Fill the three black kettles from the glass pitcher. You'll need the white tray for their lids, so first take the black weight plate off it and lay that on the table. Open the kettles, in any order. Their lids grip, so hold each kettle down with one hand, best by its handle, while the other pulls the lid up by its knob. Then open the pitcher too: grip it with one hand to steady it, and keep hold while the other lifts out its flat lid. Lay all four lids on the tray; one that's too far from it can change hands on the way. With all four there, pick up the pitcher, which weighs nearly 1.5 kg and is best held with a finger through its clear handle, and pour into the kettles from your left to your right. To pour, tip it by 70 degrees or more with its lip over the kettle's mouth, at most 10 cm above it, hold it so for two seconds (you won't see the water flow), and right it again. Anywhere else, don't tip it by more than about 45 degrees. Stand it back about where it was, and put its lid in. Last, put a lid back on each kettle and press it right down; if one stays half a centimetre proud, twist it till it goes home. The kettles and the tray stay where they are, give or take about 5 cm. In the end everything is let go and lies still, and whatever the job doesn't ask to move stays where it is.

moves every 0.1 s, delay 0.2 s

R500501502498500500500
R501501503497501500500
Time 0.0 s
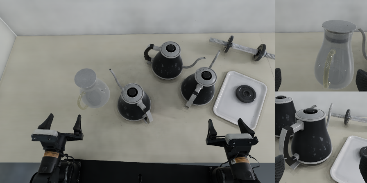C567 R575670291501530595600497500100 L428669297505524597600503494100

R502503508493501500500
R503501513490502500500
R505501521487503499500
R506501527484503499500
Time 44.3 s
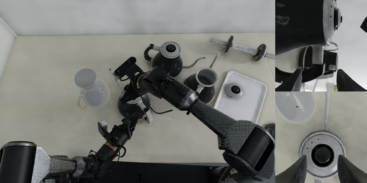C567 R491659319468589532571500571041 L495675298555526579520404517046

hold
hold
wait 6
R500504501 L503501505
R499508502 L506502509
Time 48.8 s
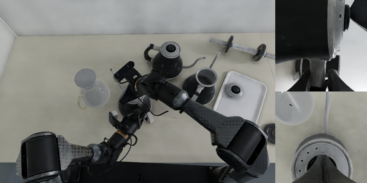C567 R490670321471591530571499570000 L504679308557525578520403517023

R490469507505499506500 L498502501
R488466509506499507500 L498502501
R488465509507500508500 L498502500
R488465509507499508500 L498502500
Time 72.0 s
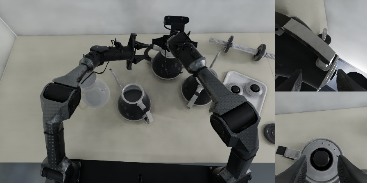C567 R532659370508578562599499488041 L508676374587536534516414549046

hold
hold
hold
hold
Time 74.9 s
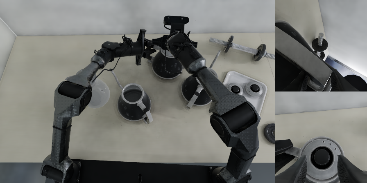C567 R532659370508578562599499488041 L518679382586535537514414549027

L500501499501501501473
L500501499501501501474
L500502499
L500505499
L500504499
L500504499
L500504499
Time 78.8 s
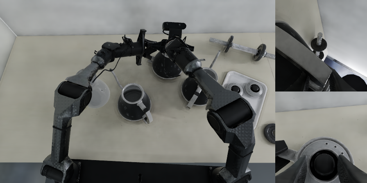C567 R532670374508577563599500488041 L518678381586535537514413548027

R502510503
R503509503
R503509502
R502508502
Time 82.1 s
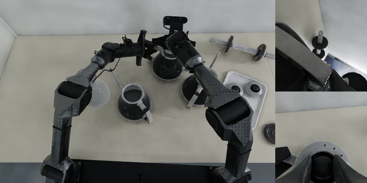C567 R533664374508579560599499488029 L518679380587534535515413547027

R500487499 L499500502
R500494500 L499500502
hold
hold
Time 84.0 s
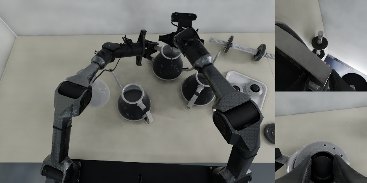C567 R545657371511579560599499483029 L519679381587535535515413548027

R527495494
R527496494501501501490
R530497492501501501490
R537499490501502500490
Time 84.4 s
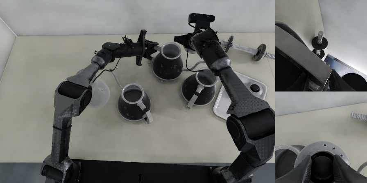C567 R556656368513579560598499480029 L519679381587535535515413548026

R528498493
R527499492502502500490
R530500490503502501490
R537502488502502501490
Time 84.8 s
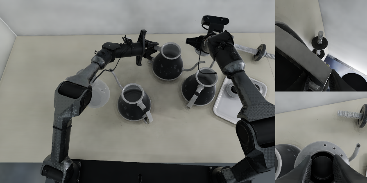C567 R566657364515579559597499477029 L519679381587535535515413548026

R527500492
R527502492502502500490
R529504489503502500490
R535506486503503500490
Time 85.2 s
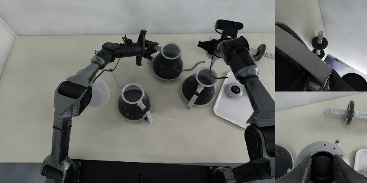C567 R577658360517580558596499473029 L519679381587535535515413548026

R526504490
R525506489502502501490
R526509487502502501490
R531513483502503500490
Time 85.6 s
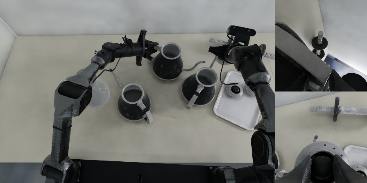C567 R587660355519579558595500469029 L519679381587535535515413548026

R523509488
R521511487502502500490
R522514485503502500490
R526519481503503500490
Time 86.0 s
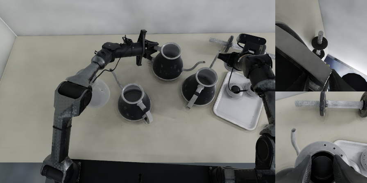C567 R596665349521580557594500465029 L519679381587535535515413548026

R519514486
R518515486502502500490
R519517484503502500490
R523521480502503500490
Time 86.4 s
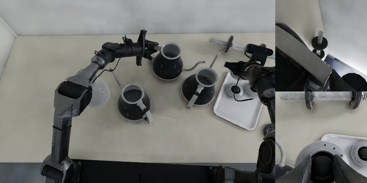C567 R603671343523580556593500462029 L519679381587535535515413548026

R517516485502502499490
R517516485502503499490
R518518483503503499490
R522523479503504499490
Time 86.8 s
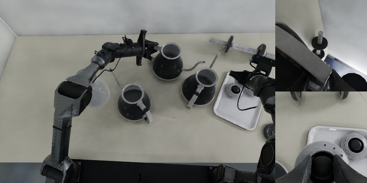C567 R610678336525580554591500459029 L519679381587535535515413548026

R516517485502503499490
R516518485502503498490
R518521483502504498490
R521528479502505497490
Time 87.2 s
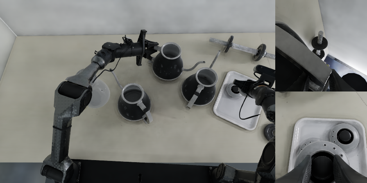C567 R615685330528580554589499455029 L519679381587535535515413548026

R515523484501504498490
R514527485500505498490
R513528486501506498490
R513530486501506498490
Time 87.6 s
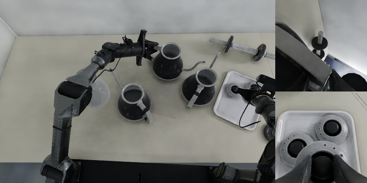C567 R620692323532579553587498451029 L519679381587535535515413548026

R511526488500505498490
R507522493500504499490
R504520496
R502518498
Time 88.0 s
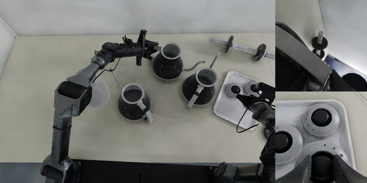C567 R624700319536579551584496446029 L519679381587535535515413548026

R501516498
R500513498
R500512499
R500512499
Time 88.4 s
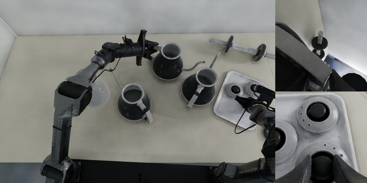C567 R624705319537578550583496445029 L519679381587535535515413548026

R500512498
R499511498
R499508498
R499505498
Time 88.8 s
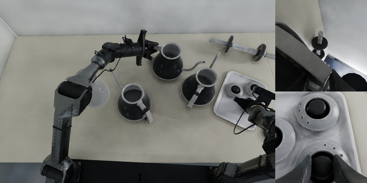C567 R624708319537578550583496445029 L519679381587535535515413548026

R499504498
R499504498
R499504498
R499504498
R499503498
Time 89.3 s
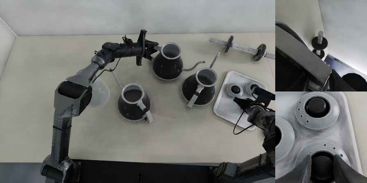C567 R624709319537578550583496445029 L519679381587535535515413548026

hold
hold
hold
hold
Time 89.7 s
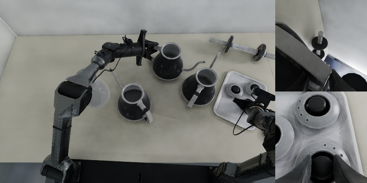C567 R624709319537578551583496445029 L519679381587535535515413548026

R499501499500500500514 L500499500500500500521
R499501499500500500513 L500498500500500500521
R499500499500500500511 L501497500500500500517
R499500500 L503487497
R499495499 L504485496501502497500
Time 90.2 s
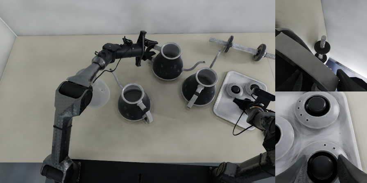C567 R624709319537578551583496445041 L517682382585538538516414549046

R499490499 L504484496501502497500
R497476496 L500483494502502497500
R496463494 L497481492502503497500
R490457494500497500500 L489479488501503497500
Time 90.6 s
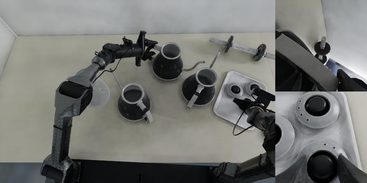C567 R624707318537578551583496445041 L517682382585538538516415549046

R485456495500493500500 L483476486502503497500
R487464498500493500500 L484475487502503497500
R481467503501490501500 L485473487503504497500
R474467507502486501500 L486470487504505497500
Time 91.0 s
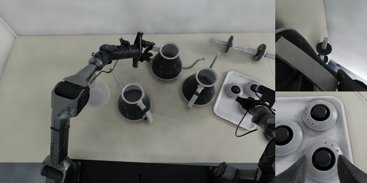C567 R620695315535578551585497447041 L512682380583540538517416551047

R467464510503484502500 L484469487506506498500
R473470510503487502500 L488469489507505498500
R472471510503488502500 L487468490509507500500
R469470509503487502500 L485467491511508502500
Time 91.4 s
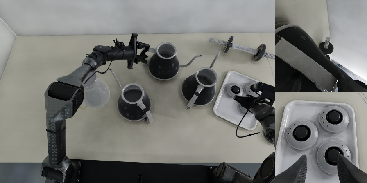C567 R612686317525578557592499460041 L506681377583541537519416551047

R464466510504485503500 L482467492513509504500
R471472508503488502500 L486467493511508503500
R469473508503488502500 L486467491511508503500
R466471508504487503500 L485466489511509503500
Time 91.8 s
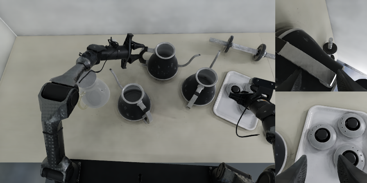C567 R604679319517578560596502471041 L500680377581545537527414544047

R461468508504485503500 L481466488513510504500
R469473507504488502500 L486467490511509502500
R467475507504488502512 L484468489511509503500
R462475507504487503512 L482468487511510504500
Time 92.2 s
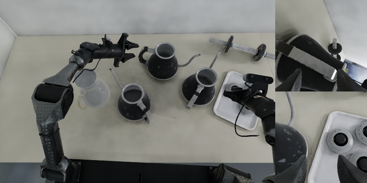C567 R594673322506577564599505484041 L492678377580548537535414536047

R457473508504485503506 L478467486512510505500
R466477506504488503500 L484468488511509503500
R465480506504488503511 L483468487511509503500
R460481507504487503511 L481469484511509504500
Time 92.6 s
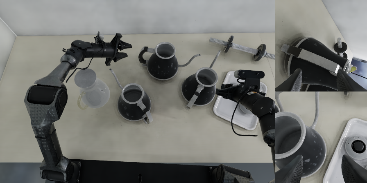C567 R582668324495575566600508499054 L483676375578552536545415527047

R453480509505485503506 L476468482512510506500
R463483507504488502500 L482470485510508504500
R463485506503489502509 L482470485510509504500
R460487507503488502509 L480470483510509505500
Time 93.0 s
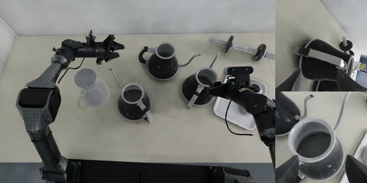C567 R570664326485573567599510512064 L475674373575555537553417518047

R454488508503487503505 L476469480511510506500
R465490507503490502500 L482471483510508504500
R465489508504491502510 L483471483510508505495
R461488508504490502510 L481471481510509506495
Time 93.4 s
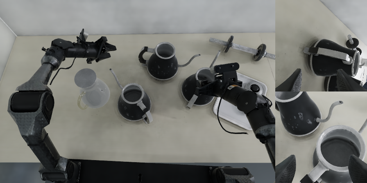C567 R558663328475572564596511525073 L466672370572559537560421509046

R455488509505488503505 L477470478511509507500
R465489508504491503500 L483472482509508505500
R465489507504491502509 L483473480509508505500
R460488507504490502509 L482473478509509506500
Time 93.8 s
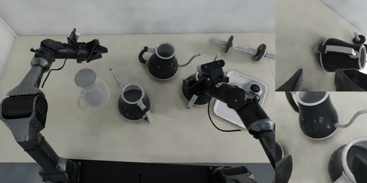C567 R547662329467571563593512535079 L457670367568562539567425502043

R454487507505489502505 L478472475510509507500
R465488506504492502500 L484473479509508505500
R465488505504492502510 L485474478509508506500
R461488505504491502510 L484475474509508507500
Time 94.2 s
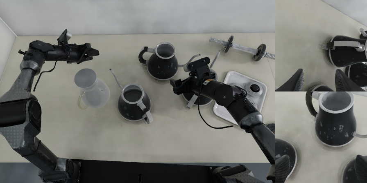C567 R535661331460569560588512546088 L449667363564565540573432494043

R454488505504490502505 L481475471510509508500
R464489504504492502500 L487476476508508506500
R464489503504492502500 L489477475508508506494
R461488503504491502500 L488478471508508506494
